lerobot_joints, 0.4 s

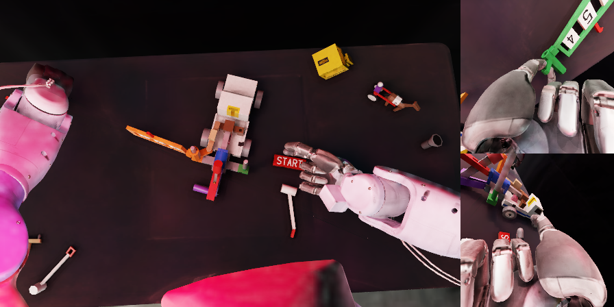R joints 62 -64 -5 106 29 -23 -5, 410 -125 83, 47 88 -8, 8 5 100, 33, tips -53 -68 200, -49 -109 200, -28 -75 101, -8 -76 93, 11 -84 84. L joints 93 -30 -47 44 -91 6 -5, 594 396 42, -3 45 -89, 100 5 -1, 9, tips -43 86 191, -43 103 190, -28 79 97, -7 80 91, 12 87 82. Camera 240 24 946, 20 -2 -98, -11 -99 0
{"right_j1.pos": 61.9, "right_j2.pos": -63.6, "right_j3.pos": -5.1, "right_j4.pos": 105.6, "right_j5.pos": 28.6, "right_j6.pos": -22.6, "right_j7.pos": -5.4, "right_grip.pos": 35, "right_thumb_x.pos": -52.8, "right_thumb_y.pos": -67.7, "right_thumb_z.pos": 199.6, "right_index_x.pos": -48.6, "right_index_y.pos": -108.7, "right_index_z.pos": 199.8, "right_middle_x.pos": -28.2, "right_middle_y.pos": -74.6, "right_middle_z.pos": 100.9, "right_ring_x.pos": -8.3, "right_ring_y.pos": -75.7, "right_ring_z.pos": 92.6, "right_little_x.pos": 11.3, "right_little_y.pos": -83.9, "right_little_z.pos": 83.7, "left_j1.pos": 92.5, "left_j2.pos": -30.0, "left_j3.pos": -46.8, "left_j4.pos": 43.8, "left_j5.pos": -90.9, "left_j6.pos": 6.2, "left_j7.pos": -4.5, "left_grip.pos": 9, "left_thumb_x.pos": -43.2, "left_thumb_y.pos": 86.4, "left_thumb_z.pos": 190.8, "left_index_x.pos": -42.7, "left_index_y.pos": 102.6, "left_index_z.pos": 189.7, "left_middle_x.pos": -27.6, "left_middle_y.pos": 78.8, "left_middle_z.pos": 96.6, "left_ring_x.pos": -6.9, "left_ring_y.pos": 80.2, "left_ring_z.pos": 90.7, "left_little_x.pos": 12.4, "left_little_y.pos": 86.7, "left_little_z.pos": 82.2}

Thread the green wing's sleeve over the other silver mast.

{"right_j1.pos": 61.9, "right_j2.pos": -63.6, "right_j3.pos": -5.1, "right_j4.pos": 105.6, "right_j5.pos": 28.6, "right_j6.pos": -22.6, "right_j7.pos": -5.4, "right_grip.pos": 36, "right_thumb_x.pos": -52.4, "right_thumb_y.pos": -68.5, "right_thumb_z.pos": 199.3, "right_index_x.pos": -48.3, "right_index_y.pos": -107.8, "right_index_z.pos": 199.5, "right_middle_x.pos": -28.2, "right_middle_y.pos": -74.6, "right_middle_z.pos": 100.9, "right_ring_x.pos": -8.3, "right_ring_y.pos": -75.7, "right_ring_z.pos": 92.6, "right_little_x.pos": 11.3, "right_little_y.pos": -83.9, "right_little_z.pos": 83.7, "left_j1.pos": 97.3, "left_j2.pos": -33.6, "left_j3.pos": -46.8, "left_j4.pos": 50.2, "left_j5.pos": -90.5, "left_j6.pos": 8.4, "left_j7.pos": -4.8, "left_grip.pos": 0, "left_thumb_x.pos": -43.2, "left_thumb_y.pos": 86.4, "left_thumb_z.pos": 190.9, "left_index_x.pos": -42.7, "left_index_y.pos": 102.6, "left_index_z.pos": 189.7, "left_middle_x.pos": -27.8, "left_middle_y.pos": 78.9, "left_middle_z.pos": 96.4, "left_ring_x.pos": -6.9, "left_ring_y.pos": 80.1, "left_ring_z.pos": 90.8, "left_little_x.pos": 12.4, "left_little_y.pos": 86.7, "left_little_z.pos": 82.2}
